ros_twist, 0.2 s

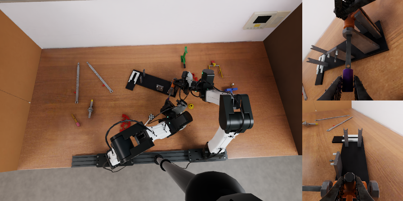R 407 -106 114, 37 88 -29, 92 -39 -3, 11. L 300 -57 93, 90 3 -43, -30 -67 -68, 12. Camera 29 56 949, 31 -2 -95, -5 -100 0

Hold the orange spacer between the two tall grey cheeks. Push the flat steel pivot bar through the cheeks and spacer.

right_twist: {linear: {x: 0.000, y: 0.000, z: 0.000}, angular: {x: 0.00, y: 0.00, z: 0.00}}
right_gripper: {position: 0.000}
left_twist: {linear: {x: 0.005, y: -0.001, z: 0.000}, angular: {x: 0.00, y: 0.00, z: 0.00}}
left_gripper: {position: 0.000}
